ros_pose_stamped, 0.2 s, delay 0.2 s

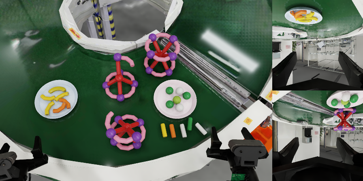R 215 -314 190, 93 -9 -36, 9 100 -2, 85. L 220 325 181, 91 17 -37, -18 98 1, 85. Camera 52 -24 838, 44 -2 -90, -6 -100 -1
right_pose: {position: {x: 0.2154, y: -0.3142, z: 0.1898}, orientation: {x: 0.032, y: 0.824, z: -0.033, w: 0.565}}
right_gripper: {position: 0.0850}
left_pose: {position: {x: 0.2197, y: 0.3250, z: 0.1807}, orientation: {x: -0.070, y: 0.824, z: 0.054, w: 0.560}}
left_gripper: {position: 0.0852}

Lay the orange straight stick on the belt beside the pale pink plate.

finished: true
